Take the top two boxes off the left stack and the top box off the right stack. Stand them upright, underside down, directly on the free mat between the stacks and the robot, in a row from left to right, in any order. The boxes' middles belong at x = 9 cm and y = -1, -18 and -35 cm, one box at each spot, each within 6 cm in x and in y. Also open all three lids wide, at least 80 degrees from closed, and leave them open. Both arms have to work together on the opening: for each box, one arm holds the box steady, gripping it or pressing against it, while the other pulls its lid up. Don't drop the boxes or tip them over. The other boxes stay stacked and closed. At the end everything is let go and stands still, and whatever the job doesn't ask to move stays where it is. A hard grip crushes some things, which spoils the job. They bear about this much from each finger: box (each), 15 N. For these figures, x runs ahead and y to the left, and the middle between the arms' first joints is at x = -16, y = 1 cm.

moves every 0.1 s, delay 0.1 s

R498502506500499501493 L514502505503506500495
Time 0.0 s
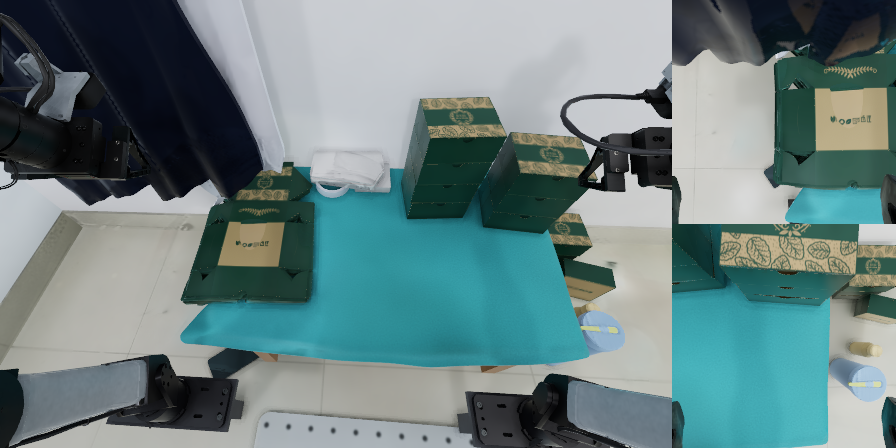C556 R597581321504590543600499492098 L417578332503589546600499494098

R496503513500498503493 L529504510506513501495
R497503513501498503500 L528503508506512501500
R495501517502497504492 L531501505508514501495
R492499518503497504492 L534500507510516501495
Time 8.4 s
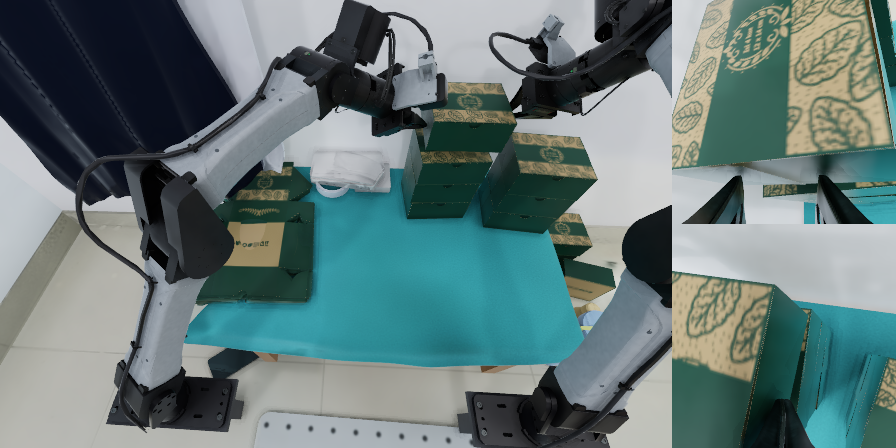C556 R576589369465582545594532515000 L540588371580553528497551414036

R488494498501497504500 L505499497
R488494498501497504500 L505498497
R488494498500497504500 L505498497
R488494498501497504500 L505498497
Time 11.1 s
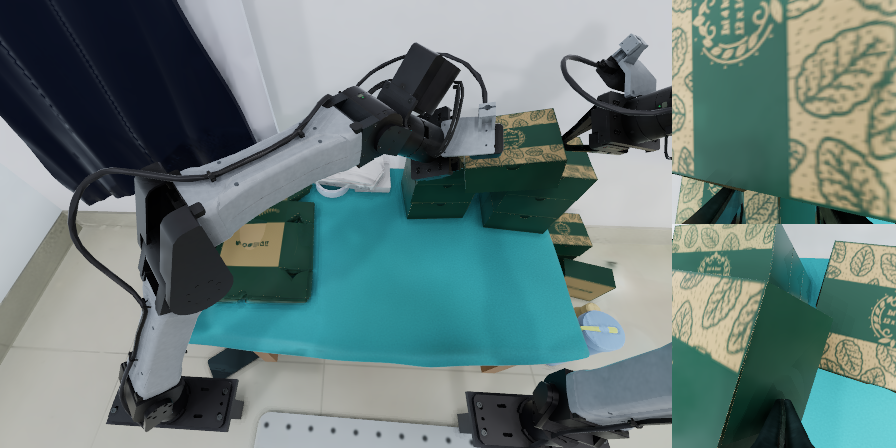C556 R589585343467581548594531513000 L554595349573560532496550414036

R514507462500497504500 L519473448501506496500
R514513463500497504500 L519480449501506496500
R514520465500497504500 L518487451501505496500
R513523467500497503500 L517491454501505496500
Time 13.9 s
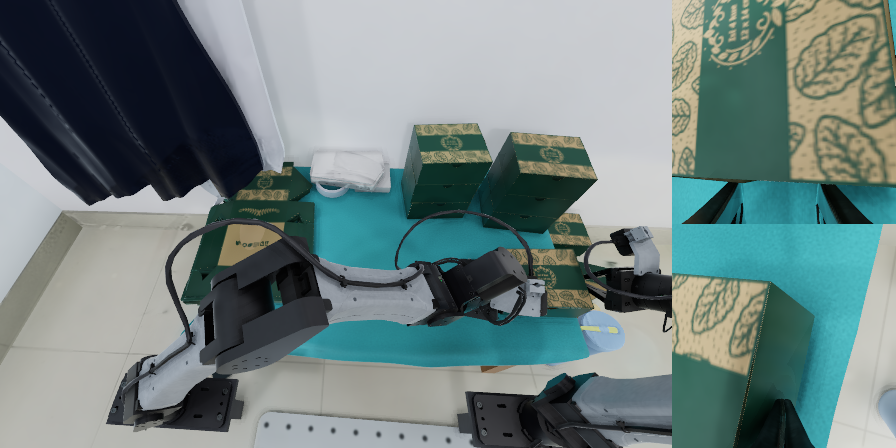C556 R613639308467580551594529516000 L576642311571561535496553415036

R490522485495502507500 L498513493499505501500
R490524485495502506500 L498515492499505502500
R490521484495502506500 L498512493499505502500
R490518484494502507500 L498510492499505502500
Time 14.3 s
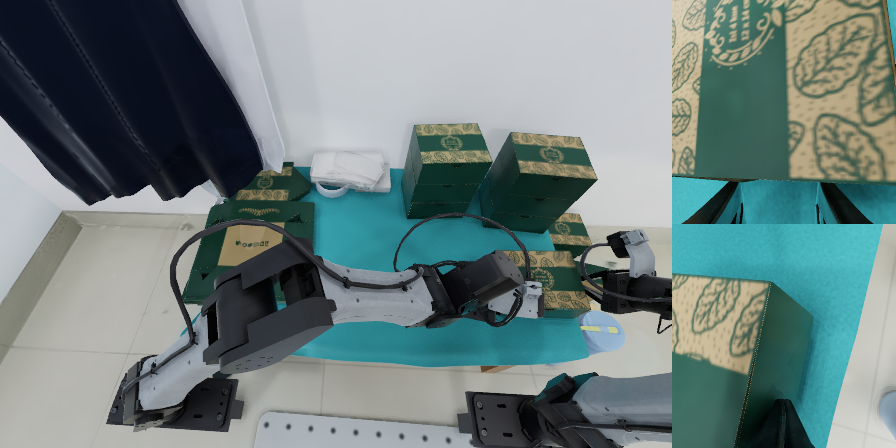C556 R613641308467579551594529517000 L576644311571561535496553415036

R490517483494502507500 L498510492499505502500
R490517483494502507500 L498510493499505502500
R490516483494502506500 L498510493499505502500
R490516483494502506500 L498510493499505502500
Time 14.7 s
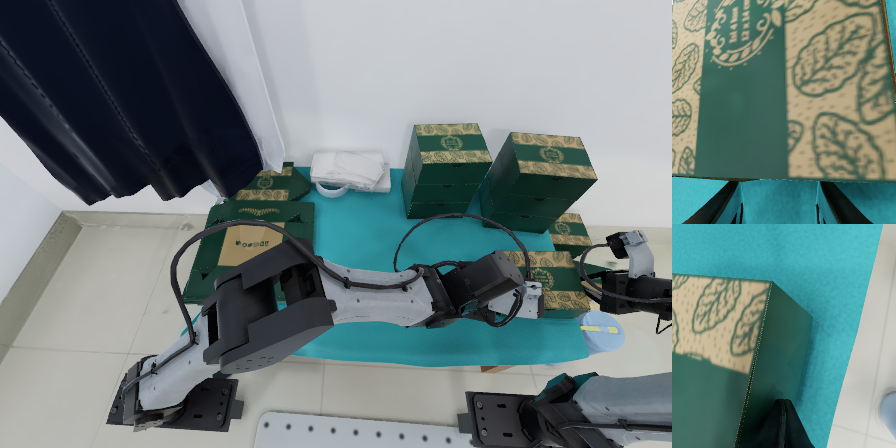C556 R613641309467579552594529517000 L576644311571561535496553415036

R490514485494501505500 L498508494499504502500
R491511489495500504500 L499506495499503501500
R491510489495500504500 L499505496
R491510489495500504500 L498505496
R491510489495500504500 L498506496
R491510489495500504500 L498506496
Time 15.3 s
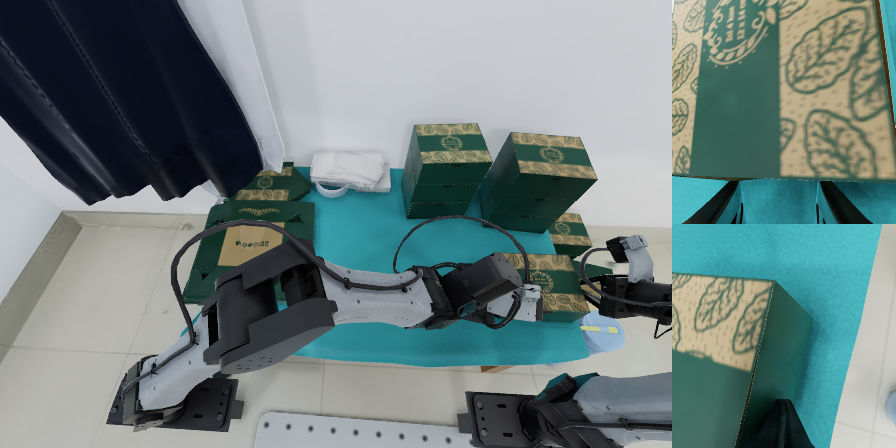C556 R613643307466579552594531515000 L576645310571562534494553415036

R491510489495500504500 L498505496499503501500
R491510489495500503500 L498505496499503501500
R491510489495500503500 L498505496499503501500
R491510489495500503500 L498505496499502501500
R491510489495500504500 L498505496499502501500
R491510489495500503500 L498505496499502501500
R501505494495500503500 L493503498499502501500
R512500499495500503500 L487500499499502501500
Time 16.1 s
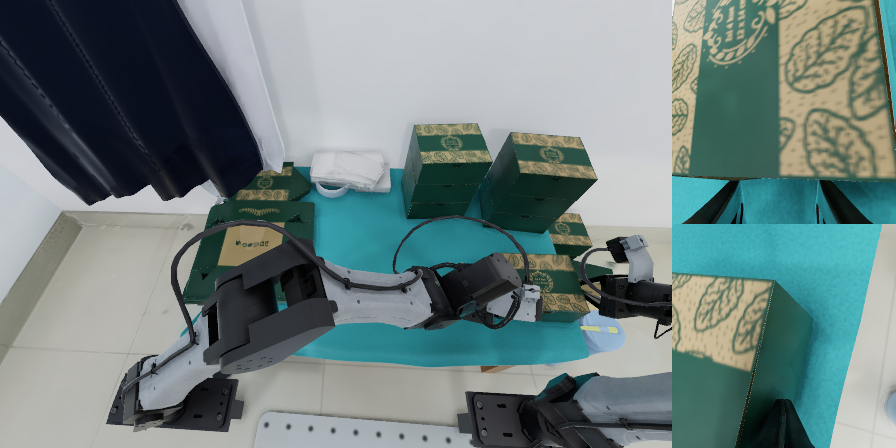C556 R613643307466578552594531515000 L576645310572561534494553416036

R518500499495500503500 L481499500499502502500
R526499500 L478492503
R532498500500501493500 L477481509
R534498499500501491500 L476479513
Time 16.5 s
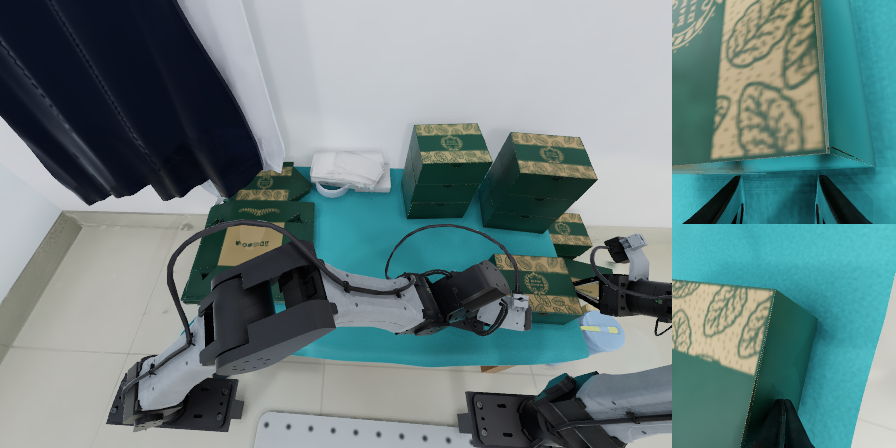C556 R611643307456576548589543515000 L572649306572563528490550414036

R529495497499501491500 L479474516503497499500
R526492497498501491500 L482469519503496499500
R527476497498501490500 L473451522504496499500
R530461497498502489500 L463437525504496499500
